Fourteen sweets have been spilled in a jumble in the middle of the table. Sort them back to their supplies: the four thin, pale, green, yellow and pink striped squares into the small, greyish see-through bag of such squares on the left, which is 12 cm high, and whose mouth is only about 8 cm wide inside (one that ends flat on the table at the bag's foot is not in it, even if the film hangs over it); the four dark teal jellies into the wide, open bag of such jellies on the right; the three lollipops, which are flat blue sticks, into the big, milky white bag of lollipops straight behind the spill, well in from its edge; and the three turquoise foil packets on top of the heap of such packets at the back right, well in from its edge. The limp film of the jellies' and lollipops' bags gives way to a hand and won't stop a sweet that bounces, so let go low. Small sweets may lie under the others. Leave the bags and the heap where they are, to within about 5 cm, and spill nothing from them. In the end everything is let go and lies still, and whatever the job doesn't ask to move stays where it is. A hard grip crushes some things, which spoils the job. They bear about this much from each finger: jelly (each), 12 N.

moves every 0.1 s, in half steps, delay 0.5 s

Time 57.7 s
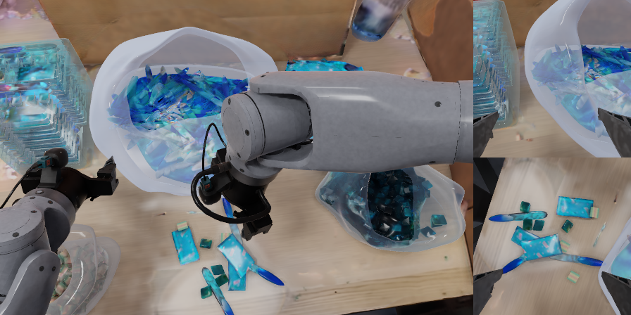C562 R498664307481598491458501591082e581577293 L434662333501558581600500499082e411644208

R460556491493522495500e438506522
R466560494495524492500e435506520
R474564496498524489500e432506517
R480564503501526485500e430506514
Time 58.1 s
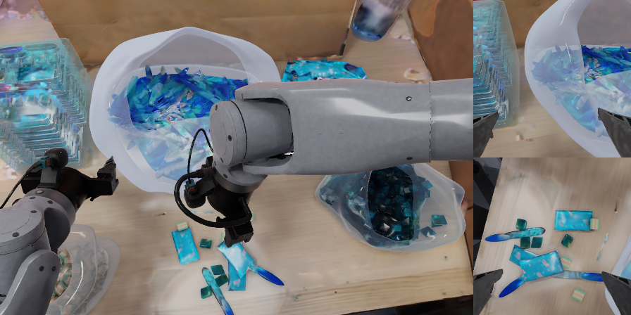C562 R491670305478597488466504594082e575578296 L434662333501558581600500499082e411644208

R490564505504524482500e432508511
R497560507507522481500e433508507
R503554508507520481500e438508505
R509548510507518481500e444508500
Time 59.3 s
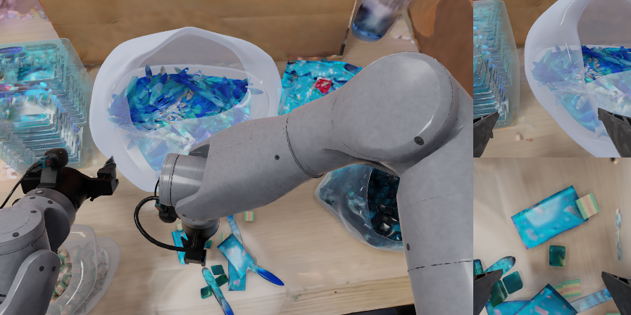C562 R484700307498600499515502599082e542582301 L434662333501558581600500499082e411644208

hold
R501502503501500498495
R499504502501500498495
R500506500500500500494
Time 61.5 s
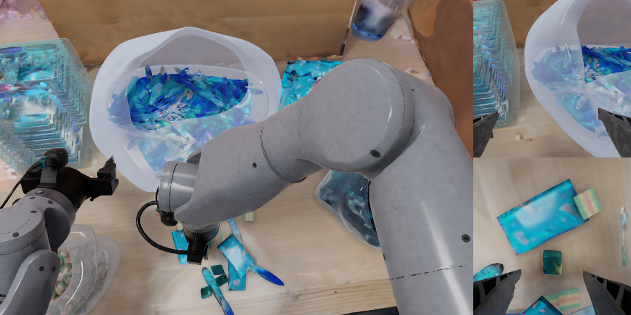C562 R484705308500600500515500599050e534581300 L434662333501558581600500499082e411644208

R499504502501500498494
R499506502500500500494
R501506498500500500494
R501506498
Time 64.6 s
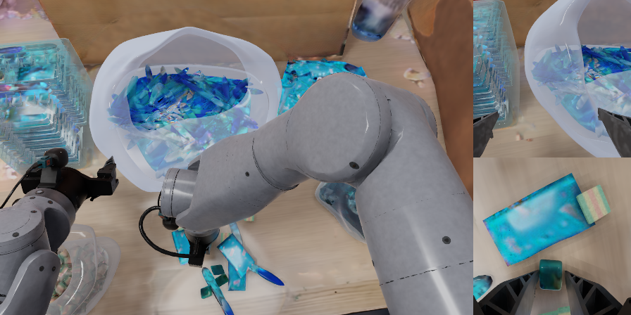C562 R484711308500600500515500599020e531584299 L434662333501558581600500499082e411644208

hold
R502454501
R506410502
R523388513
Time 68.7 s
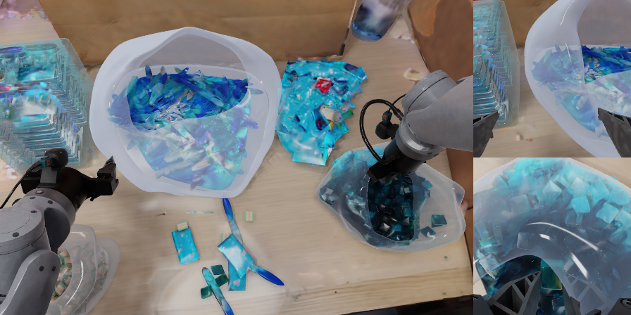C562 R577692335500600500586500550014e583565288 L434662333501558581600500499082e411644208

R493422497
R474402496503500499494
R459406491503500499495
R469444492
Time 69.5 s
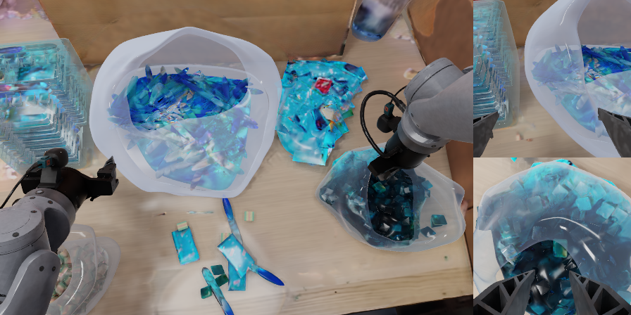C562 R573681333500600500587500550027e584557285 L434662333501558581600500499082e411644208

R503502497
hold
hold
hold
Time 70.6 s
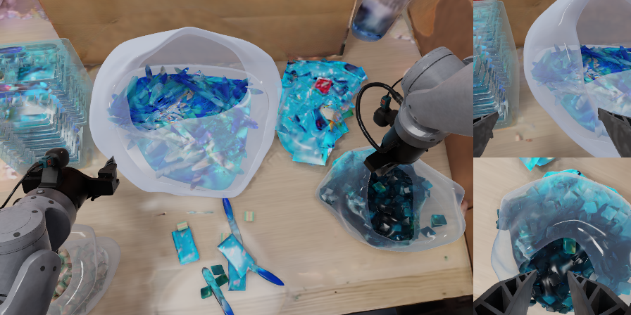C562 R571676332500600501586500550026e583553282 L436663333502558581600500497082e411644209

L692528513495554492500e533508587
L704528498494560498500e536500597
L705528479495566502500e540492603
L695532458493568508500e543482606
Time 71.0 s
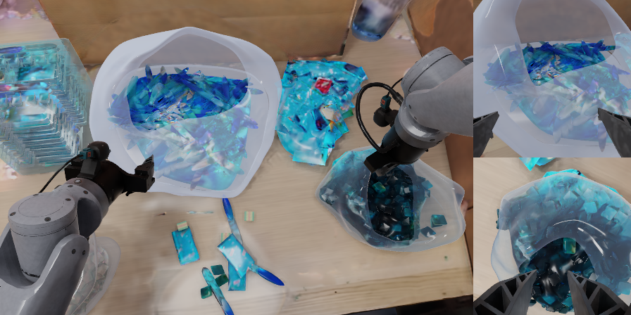C562 R571676332500600501586500550026e583553282 L456668338521560578598493479082e414646217

L673540444494570517500e544472609
L643550432494570528500e545460607
L603560432494566534500e547450603
L562566438495562541500e545442596
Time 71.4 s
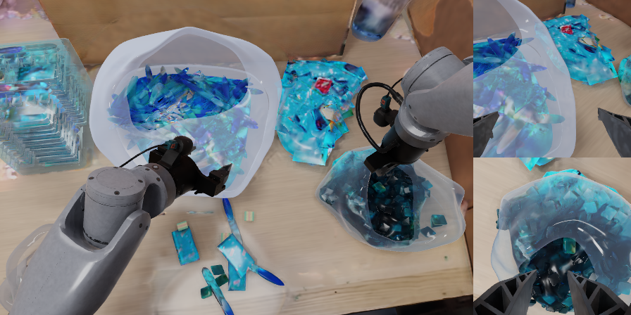C562 R571676332500600501586500550026e583553282 L494675338551561560581487443082e421647234

L517570451497556548500e544436587
L479564471497548552500e543434578
L447556493499540553500e541432567
L429542512502532552500e536434557
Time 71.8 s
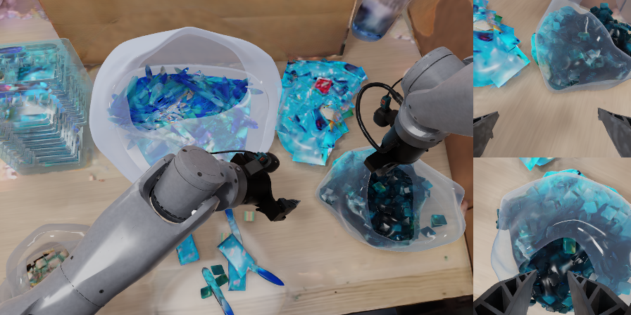C562 R571676332500600501586500550026e583553282 L527684325564572526546491412082e429642254

L417528526504524551500e534438547
L418512535505516544500e529444537
L426502536506510536500e524452528
L443496532505506527500e516464519
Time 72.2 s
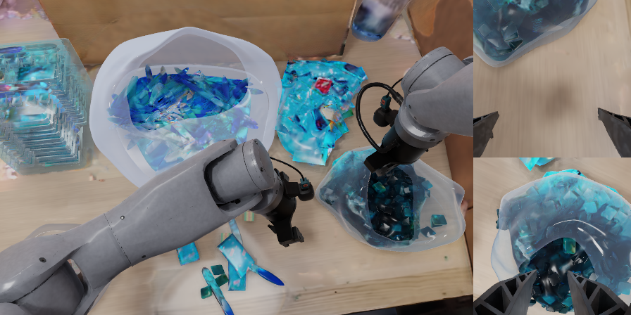C562 R571676332500600501586500550026e583553282 L528698315542591502511497401082e438630271

L464496521502504518500e513480511
L486498510502502507500e507492505
hold
hold
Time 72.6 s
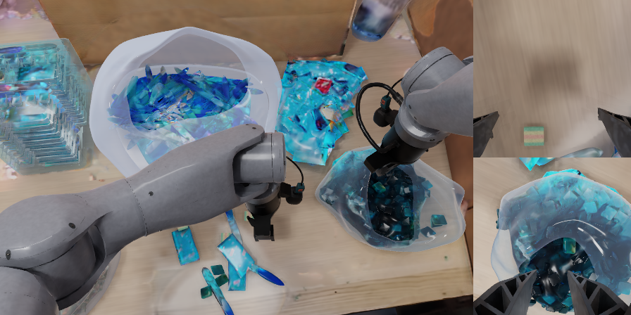C562 R571676332500600501586500550026e583553282 L513703319511599499496499400082e444619279

hold
hold
L499504502500498500494
L500510500500498500494
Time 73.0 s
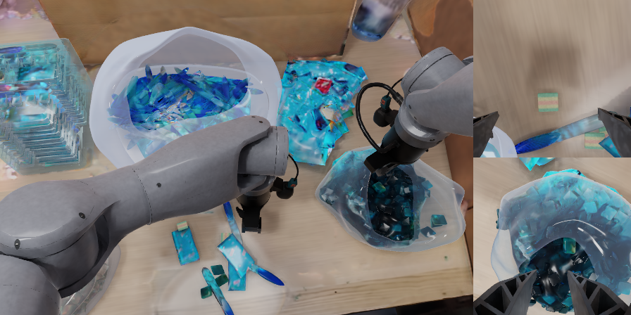C562 R571676332500600501586500550026e583553282 L507703322500600500494500400082e446615282

L500510500500498500487
L501512498500498500487
L501514498500498500487
L501512498500498500487
L503510499500498500487
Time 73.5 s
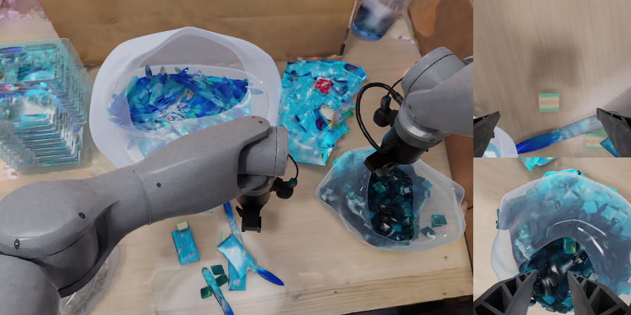C562 R571676332500600501586500550026e583553282 L506703323500600500494500400079e446615282

L502512501500500500487
L501510498498500499487
L501512498500500500487
L501514498500500500487
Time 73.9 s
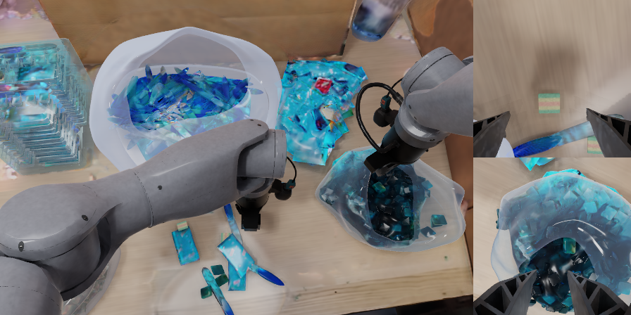C562 R571676332500600501586500550026e583553282 L506706323500600500496500400061e446616281

L503512497500500500492
L501510498
L503508499
L501510498
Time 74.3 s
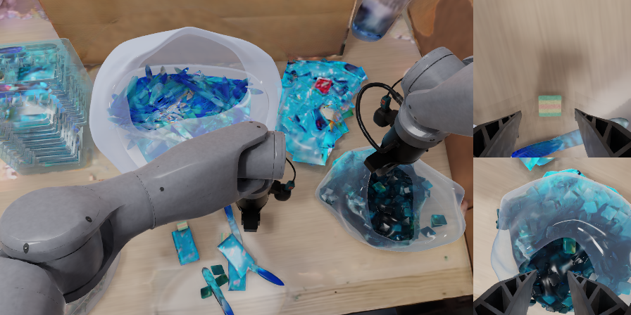C562 R571676332500600501586500550026e583553282 L506707323500600500496500400042e447617281

L503510499
L501510498
L503508499
L501510498
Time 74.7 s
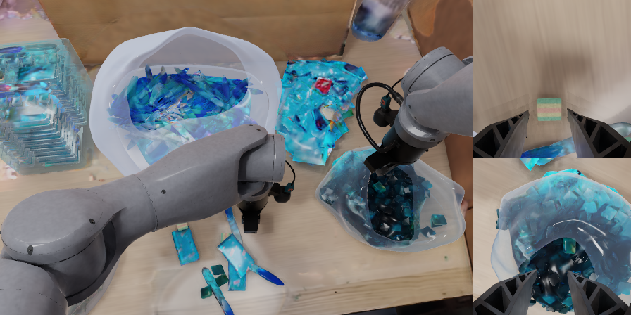C562 R571676332500600501586500550026e583553282 L506709323500600500496500400032e448618280

L503510499
L501510498
L500500500
L500500500
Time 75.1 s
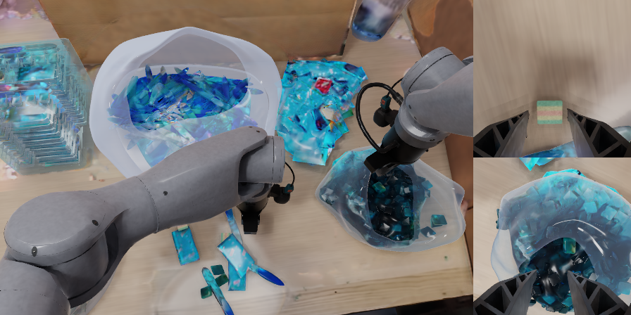C562 R571676332500600501586500550026e583553282 L506711323500600500496500400032e448619280

hold
hold
L500502500500500500494
L500502500500500500494
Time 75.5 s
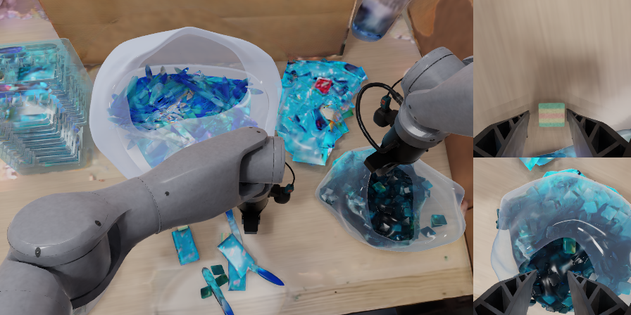C562 R571676332500600501586500550026e583553282 L506711323500600501497501400031e449619280

L501500498500500500487
L501500498500500500487
L501500498500500500491
L501500498500500500493
L501500498500500500494
L500500500500500500494
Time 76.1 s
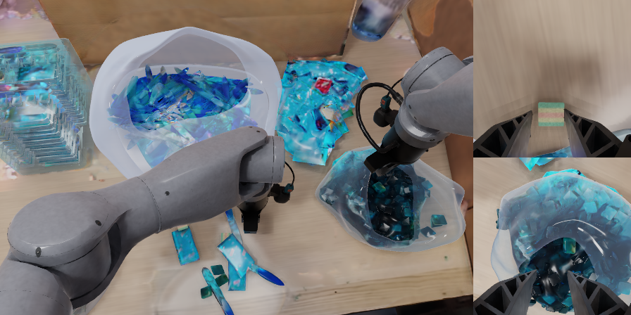C562 R571676332500600501586500550026e583553282 L506711323500600501496501400024e449619280

L500454500500500500504
L500408500
L488382504
L472384500
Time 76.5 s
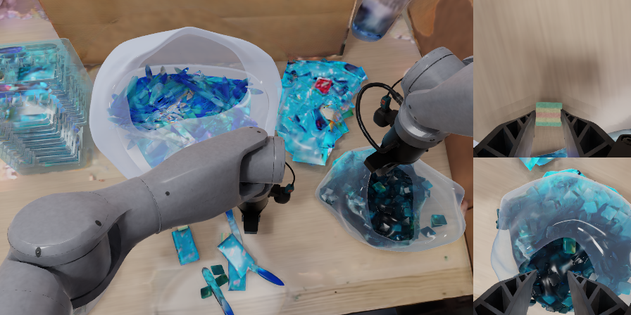C562 R571676332500600501586500550026e583553282 L506711323500600501496501400020e448618280

L450394492
L435404484
L455444489
L480478503e482466502
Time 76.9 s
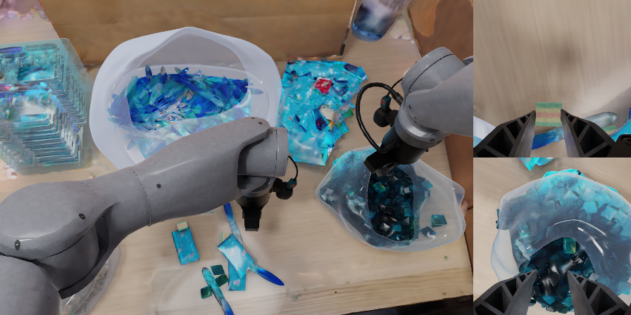C562 R571676332500600501586500550026e583553282 L506701322500600500496500400020e444613282

L494496504
L499498504
Le499510497
Le499512497
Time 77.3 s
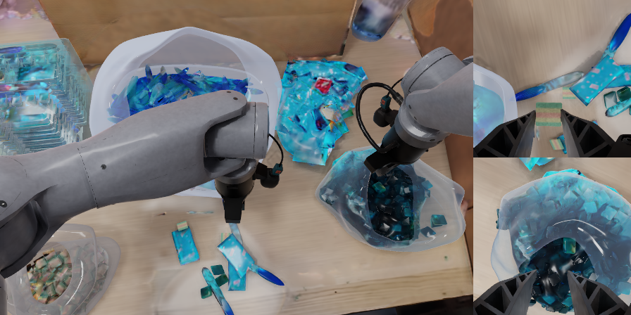C562 R571676332500600501586500550026e583553282 L497682319501600499496499400020e432602283

Le499512497
Le499512497
Le499512497
Le497514497
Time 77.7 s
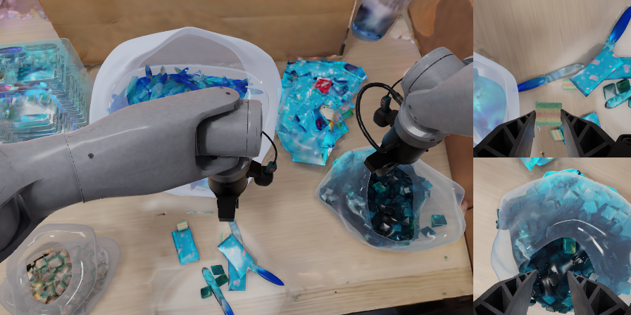C562 R571676332500600501586500550026e583553282 L495681319500600501496501400020e430597284

Le497514497
L490498505502502501500e497490501
L464496516506506507500e485476499
L423490535512512513500e470458495
L384482548514518518500e454438487
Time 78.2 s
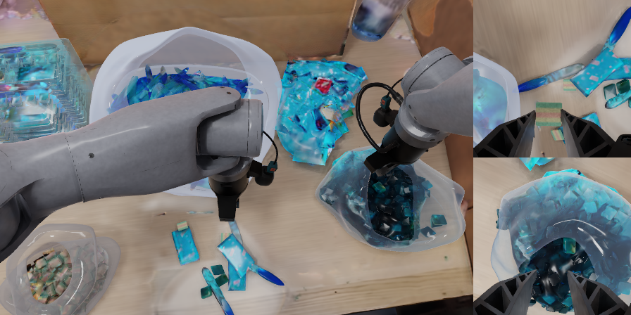C562 R571676332500600501586500550026e583553282 L495680319500600501496501400020e429596284

L348470556515522523500e442422478
L320458552514524526500e432410466
L299448535511524528500e425402448
L291442511505522526500e423400432
L290440485499518521500e423406415
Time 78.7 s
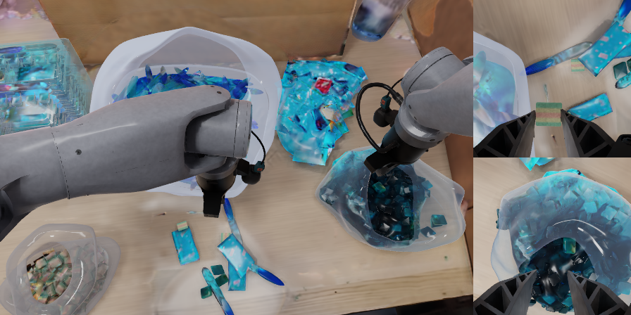C562 R571676332500600501586500550026e583553282 L486679323495600506489505401020e426590283

L305444456493516512500e425416403
L327452431490514505500e430432392
L361466409486512497500e435450388
L398482395485510488500e444468389
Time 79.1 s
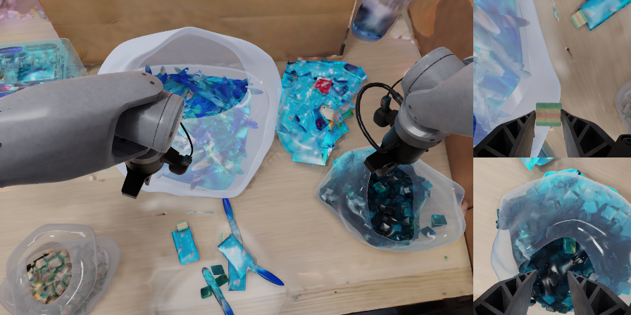C562 R571676332500600501586500550026e583553282 L451672331480597516469509405020e413573275

L436494392486510482500e452484394
L470504399485510477500e459498405
L496510413488512476500e466508419
L512512430491512478500e473514434
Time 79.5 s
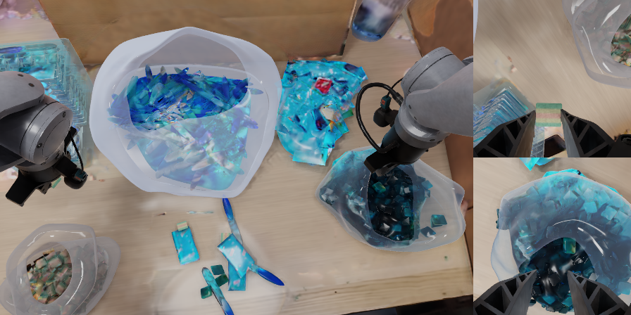C562 R571676332500600501586500550026e583553282 L415662321475596513456501410020e399558257

L517510449494508481500e482514451
L513506471498504489500e490508470
L506502489e496504488
hold
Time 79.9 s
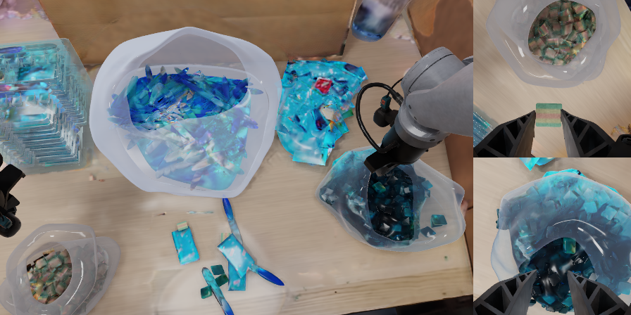C562 R571676332500600501586500550026e583553282 L404662300489599503448497415020e390555237

hold
hold
hold
L515524495
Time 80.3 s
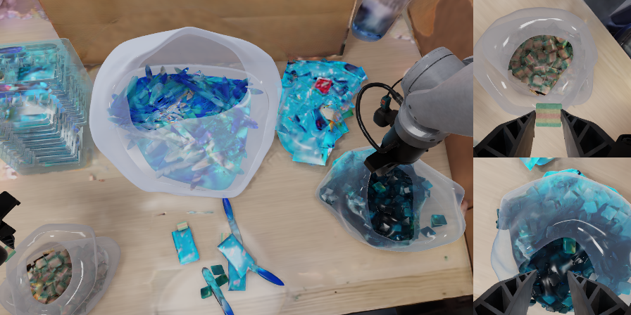C562 R571676332500600501586500550026e583553282 L406663291499600500443500418020e387557229

L530550488
L532554482
L525558484
L519566488
L516558487
L507560492
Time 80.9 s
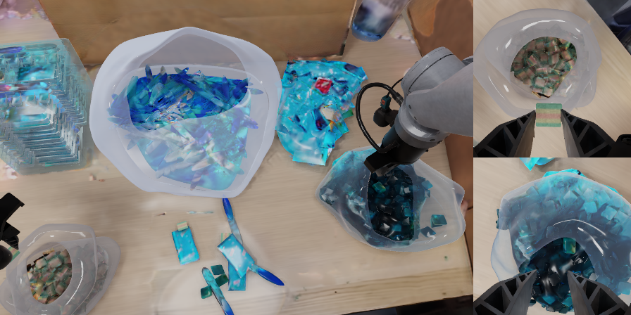C562 R571676332500600501586500550026e583553282 L408666291500600501443501418020e387558230

L501568498
L498564495
L498564495
L498570499
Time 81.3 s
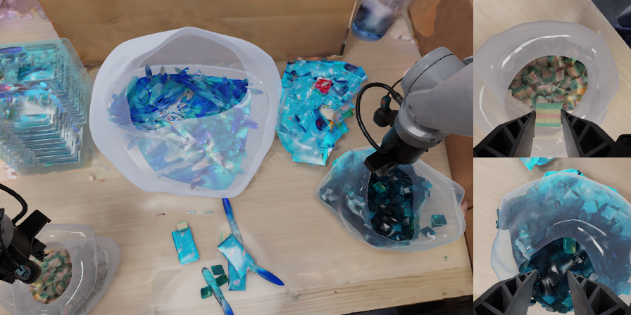C562 R571676332500600501586500550026e583553282 L413678288500600501443501418020e387561237

L497564497
L498542495
L499526497
L499514502500500500514
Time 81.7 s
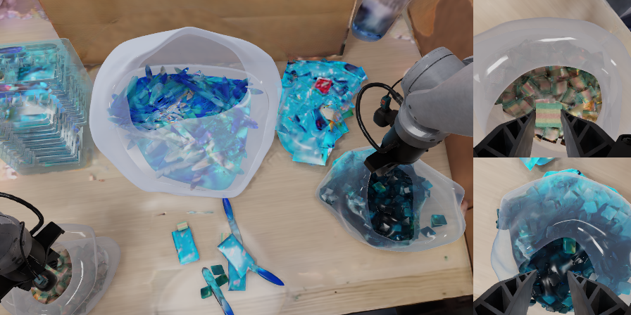C562 R571676332500600501586500550026e583553282 L414690288500600501443501418020e388566245

L499508502500500500509
L499456502500500500505
L499404502
L507378509
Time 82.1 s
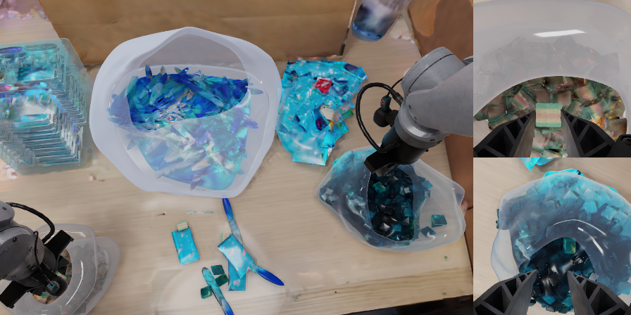C562 R571676332500600501586500550026e583553282 L414700288500600500443500418020e390571250

L515378512
L541388516
L563396520
L576404520
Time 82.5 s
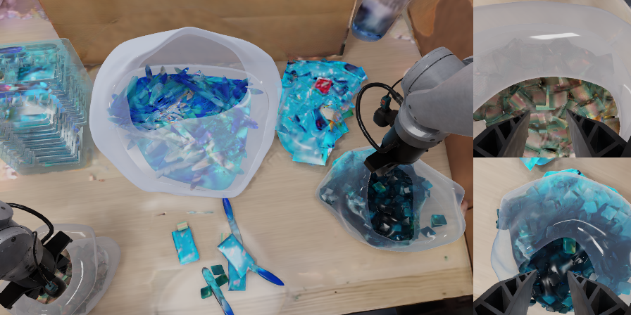C562 R571676332500600500586500550026e583553282 L414696287500600499443499418030e389569248

L579408523
L547444516
L514480508
hold
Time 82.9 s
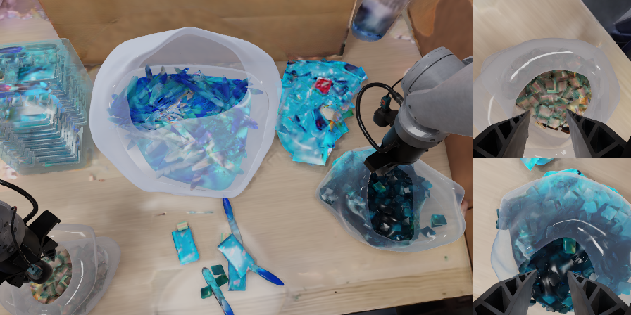C562 R571676332500600500586500550026e583553282 L419673288500600499444499417030e388559238

hold
hold
R492502505e497502503
R472508517504500500500e489508513
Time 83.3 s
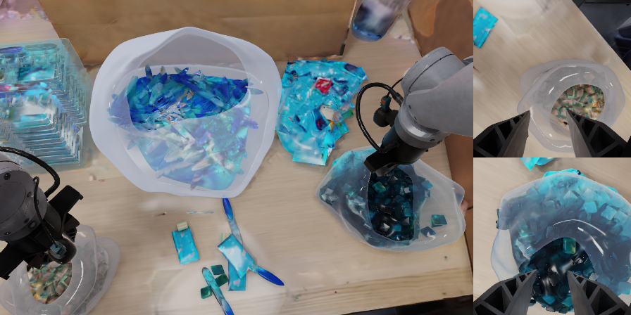C562 R571676332500600500586500550026e583553283 L431659291500600500443501418030e392552239

R445516533508500501500e476514523
R417526539513500501500e464524533
R393538541513500501500e454534542
R370548528510502502500e446544546
R355556511507506503500e439554548
R344560488503508503500e436560544
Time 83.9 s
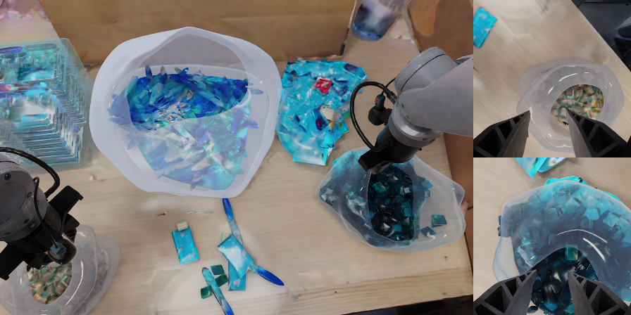C562 R567677335500600503587498550026e582554284 L431659291500600500443500418030e392552239

R343562464499512504500e436566540
R347560440492514503500e439570532
R361554420486514503500e441568525
R379546414484512503500e449564517
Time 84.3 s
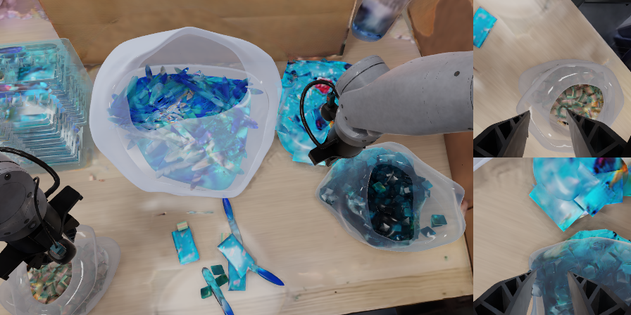C562 R546684343500599512588494547026e573561292 L431659291500600500443500418030e392552239

R403536416485510501500e457556512
R427524427487508499500e467544507
R456514453492506499500e480526503
R479506481e491512501
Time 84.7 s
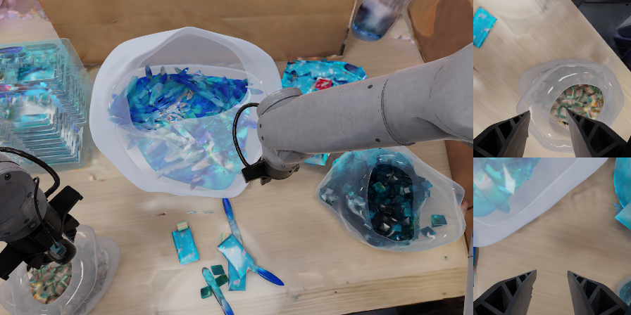C562 R516695335500599511593497537026e561573299 L431659291500600500443500418030e392552239

R494502498
hold
hold
hold
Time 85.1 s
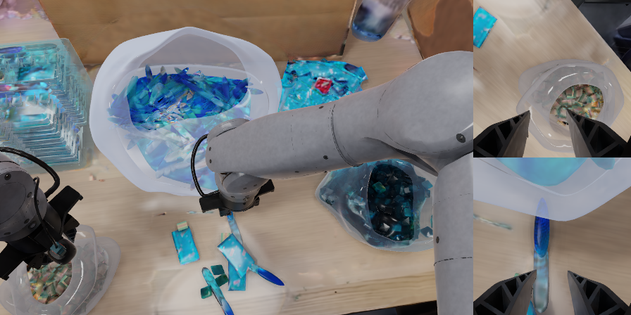C562 R499701320500600501595499530026e554582301 L431659291500600500443500418030e392552239

R499512502499500502505
R500522500499502502505
R501528498
R503530499e507540498
R503530499e510544497
R501532496
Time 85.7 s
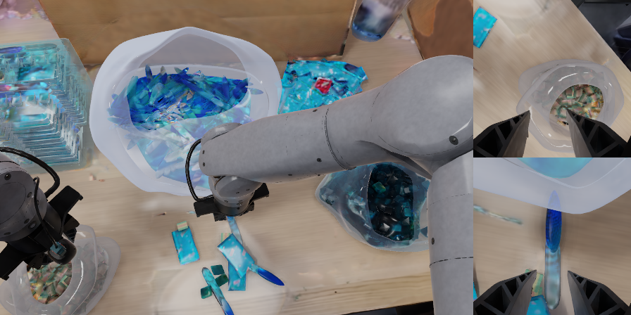C562 R498702319500600501596500529026e553584301 L431659291500600500443500418030e392552239

R503522499
R501512498
R501506498500500500494e505516498
R500504500501502498494e507514498
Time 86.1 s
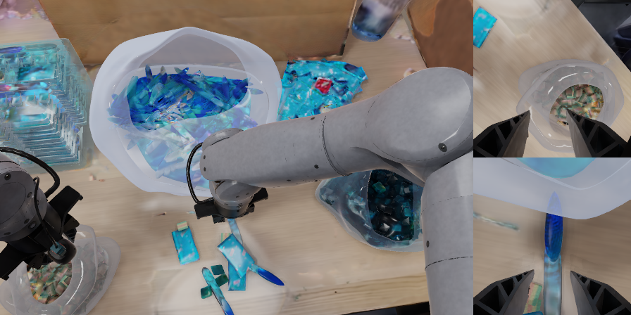C562 R497707320500600501596500529030e553589301 L431659291500600500443500418030e392552239

R500502500498502499487
R500500500500500500487
R500500500500500500489
R500500500500500500492
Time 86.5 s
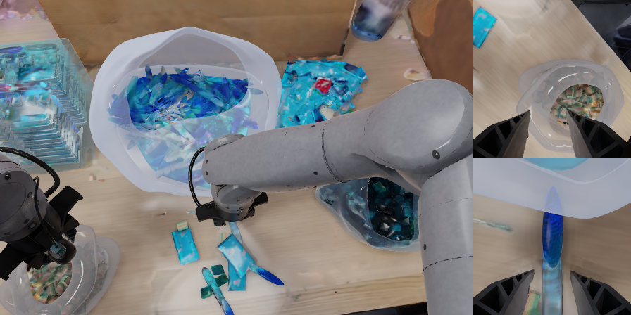C562 R498710319500600500596500529029e553593301 L431659291500600500443500418030e392552239

R500500500500500500495
R500500500500500500495
R499454502500500500504
R499408504
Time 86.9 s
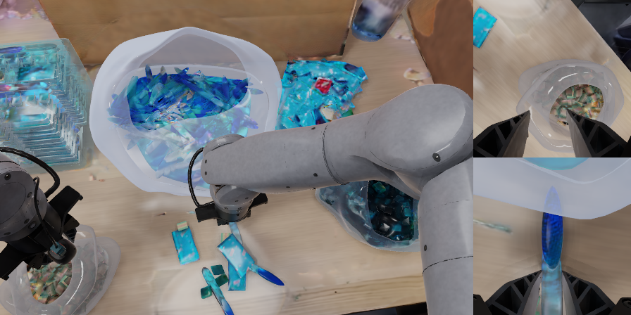C562 R498711319500600500596500528015e554594301 L431659291500600500443500418030e392552239

R487386534
R482392553
R486436542e511484498
R493474523e511504498
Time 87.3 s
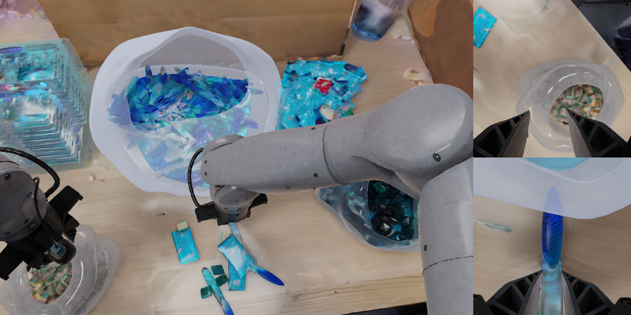C562 R498710319501600500596500528014e554593301 L431659291500600500443500418030e392552239

hold
hold
hold
hold
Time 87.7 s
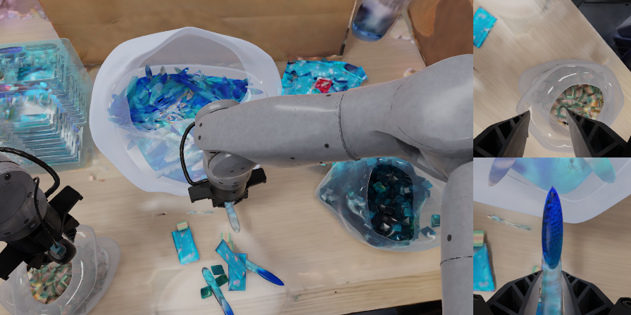C562 R496691324500600500596500528014e557583301 L431659291500600500443500418030e392552239

R500502504e500502500
R501504515504498501500e498502499
R497506531510496502500e496502500
R498510544517494500500e489502502
R495512558522492500500e484504503
R492512567523488500500e482506502
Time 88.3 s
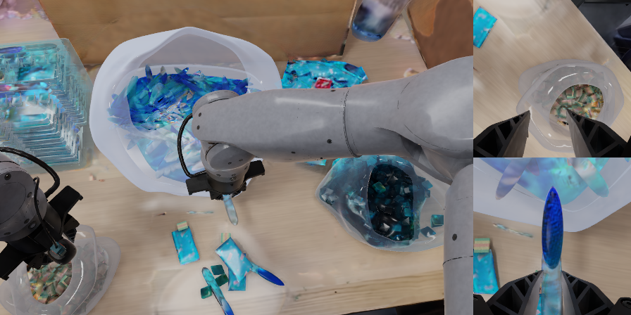C562 R495689325500600500596500528014e558584301 L431659291500600500443500418029e392552239

R488508577528484500500e480506503
R487506580530480499500e478506502
R483502584532476499500e476506502
R480498587533472498500e474506501
